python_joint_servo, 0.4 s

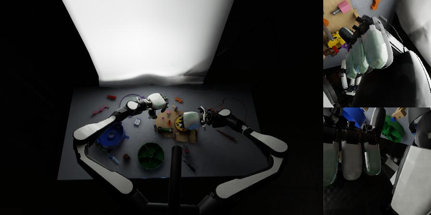R joints -27 -59 68 -85 53 -28, 388 -79 106, -25 16 -95, 9 -98 -19, 39, tips 43 102 66, 49 41 75, 19 76 -1, 32 72 -13, 47 73 -29. L joints 23 -65 73 100 -17 -33, 446 84 92, -31 -31 -90, 70 -71 0, 36, tips 14 -102 67, 19 -43 74, 9 -76 -4, 27 -74 -14, 44 -77 -30. Camera -31 42 1209, 42 2 -91, 5 -100 0
right.servo_j([-0.479, -1.035, 1.181, -1.491, 0.922, -0.482])
right.gripper.move(0.039)
right.move_thumb(0.043, 0.102, 0.066)
right.move_index(0.049, 0.041, 0.075)
right.move_middle(0.019, 0.076, -0.001)
right.move_ring(0.032, 0.072, -0.013)
right.move_little(0.047, 0.073, -0.029)
left.servo_j([0.403, -1.126, 1.277, 1.749, -0.305, -0.577])
left.gripper.move(0.036)
left.move_thumb(0.014, -0.102, 0.067)
left.move_index(0.019, -0.043, 0.074)
left.move_middle(0.009, -0.076, -0.004)
left.move_ring(0.027, -0.074, -0.014)
left.move_little(0.044, -0.077, -0.030)

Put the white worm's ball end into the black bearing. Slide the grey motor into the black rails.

right.servo_j([-0.797, -0.854, 0.891, -1.165, 0.861, -1.235])
right.gripper.move(0.053)
right.move_thumb(0.043, 0.104, 0.067)
right.move_index(0.049, 0.039, 0.076)
left.servo_j([0.408, -1.286, 1.298, 1.407, 0.372, -0.348])
left.gripper.move(0.031)
left.move_thumb(0.014, -0.101, 0.067)
